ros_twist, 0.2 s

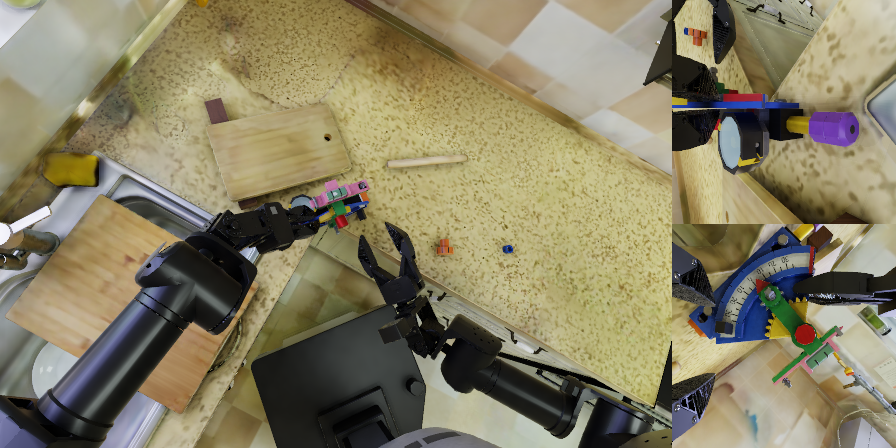R 419 -148 67, 100 8 -1, 6 -68 73, 67. L 483 -29 83, 3 -70 -71, 100 3 1, 6. Camera 363 79 799, 13 -20 -97, -36 -92 14

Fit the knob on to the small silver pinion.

right_twist: {linear: {x: -0.022, y: -0.023, z: 0.041}, angular: {x: -0.44, y: 0.08, z: 0.17}}
right_gripper: {position: 0.068}
left_twist: {linear: {x: 0.000, y: 0.000, z: 0.000}, angular: {x: 0.00, y: 0.00, z: 0.00}}
left_gripper: {position: 0.000}
